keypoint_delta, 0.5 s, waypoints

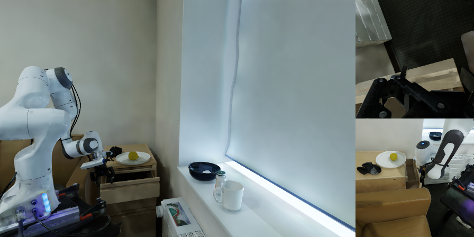R -448 573 1124, 27 96 -12, -96 28 9, 85. Camera 709, 0 13 99, 100 0 0

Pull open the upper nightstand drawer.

R560500435502492484512497476
